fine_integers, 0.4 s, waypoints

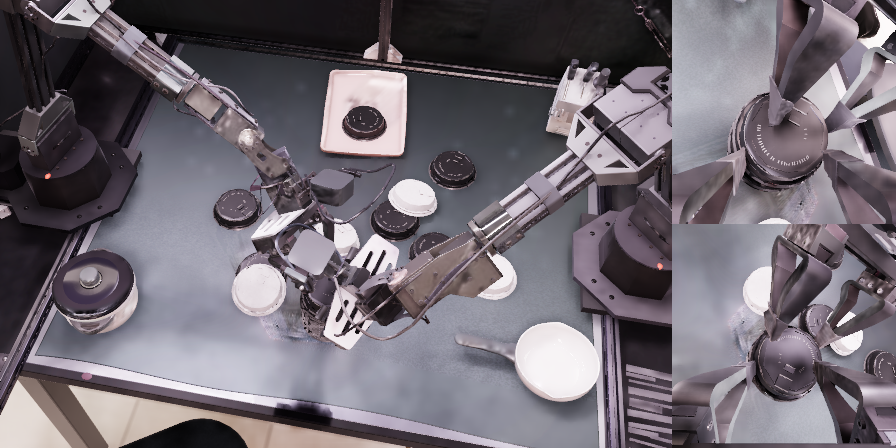R -183 -17 104, 40 50 -77, 91 -29 29, 54. L -154 10 100, -42 -48 -77, -91 28 32, 54. Camera -718 -121 982, 59 11 -80, 18 -98 0
-18265,-1748,10360,-21975,-17845,-9984,5360,-15351,971,10042,15574,-18955,1519,5360

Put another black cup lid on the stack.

-19161,-1634,10628,-21880,-17730,-9988,5360,-14045,805,10063,15681,-18803,1654,5360
